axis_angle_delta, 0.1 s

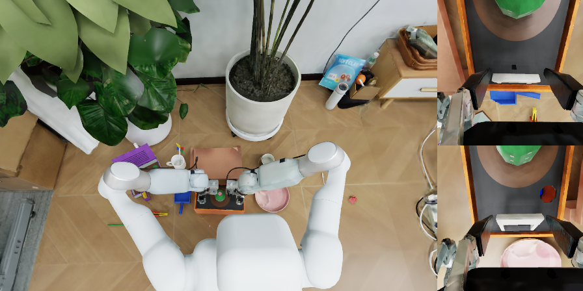R 336 -33 185, 2 12 -99, 99 -11 0, 70. L 349 151 185, 0 -3 -100, -100 8 0, 69. Camera 44 59 1506, 41 0 -91, -5 -100 -2

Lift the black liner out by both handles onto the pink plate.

right position: 0.0 -0.3 -0.1; rotation: -0.26 0.21 0.94 0.3; gripper: 6.6
left position: 0.3 1.5 0.0; rotation: 0.96 -0.15 -0.24 3.7; gripper: 6.6
